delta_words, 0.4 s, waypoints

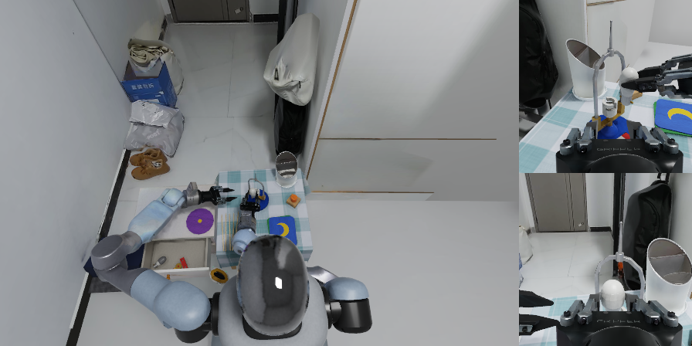R -53 1153 626, 9 34 94, 100 0 -9, 35. L -145 1176 629, 83 45 32, 36 -1 -93, 42. Camera 1327, -1 84 54, 100 2 0

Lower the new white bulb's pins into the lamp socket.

R right 8 down 5 away 25 cw 1 close 35 L down 1 tipaway 0 open 1
